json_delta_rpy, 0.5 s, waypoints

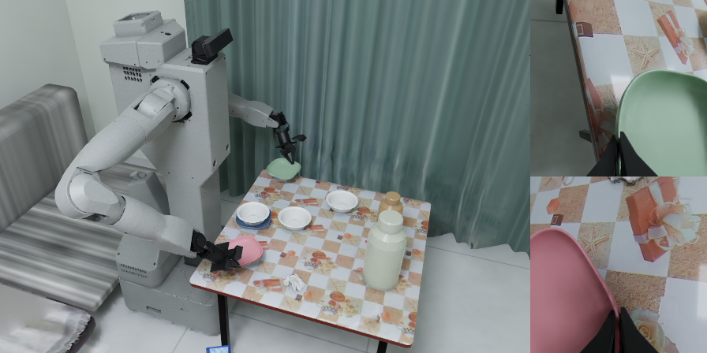R 330 -313 64, 53 45 -72, 19 -89 -42, 4. L 308 405 70, 52 -47 -72, -21 -88 42, 2. Camera 856 -1445 1303, -29 77 -56, 94 35 0

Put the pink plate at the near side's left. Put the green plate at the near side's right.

{"right": {"position": {"x": 0.1, "y": -0.2, "z": 0.0}, "grip": 0.00}, "left": {"position": {"x": 6.8, "y": -182.7, "z": 32.8}, "rotation": {"roll": -0.3, "pitch": 0.1, "yaw": -12.8}, "grip": 0.00}}
